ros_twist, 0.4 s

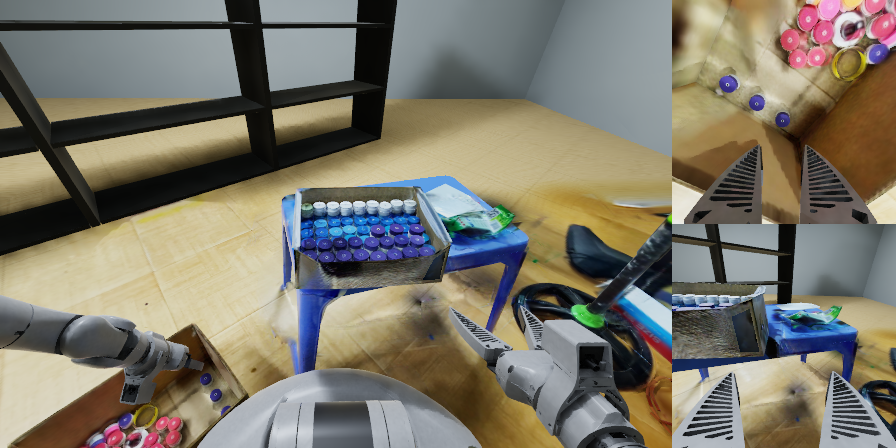R 334 -275 535, 93 -4 -37, -2 -100 4, 118. L 424 421 161, 32 -5 -95, 15 99 0, 53. Base. Camera 42 22 970, 79 -3 -61, -2 -100 2

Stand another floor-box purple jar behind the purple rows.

right_twist: {linear: {x: 0.000, y: 0.000, z: 0.000}, angular: {x: 0.00, y: 0.00, z: 0.00}}
right_gripper: {position: 0.118}
left_twist: {linear: {x: 0.017, y: 0.004, z: -0.131}, angular: {x: -0.01, y: -0.02, z: -0.03}}
left_gripper: {position: 0.055}
cmd_vel: {linear: {x: 0.000, y: 0.000}, angular: {z: 0.000}}
